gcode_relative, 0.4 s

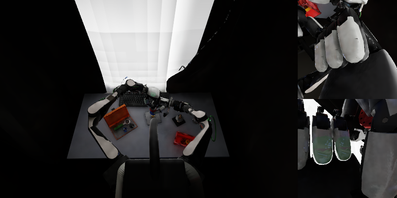R 414 -5 128, -65 73 21, -74 -67 0, 21, tips 38 93 75, 40 49 82, 18 74 8, 34 71 -5, 48 69 -18. L 411 -3 210, -65 -15 -74, 19 -98 3, 28, tips 29 -96 89, 32 -45 95, 16 -73 20, 28 -76 2, 48 -71 -4. Camera -169 15 1170, 55 1 -83, 2 -100 0

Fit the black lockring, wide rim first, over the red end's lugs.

T1 G91 G1 X0.0 Y0.0 Z0.0 A0.0 B0.0 C0.0 S9.6
T2 G91 G1 X0.3 Y-0.4 Z-1.1 A-0.1 B-0.5 C-6.3 S13.3
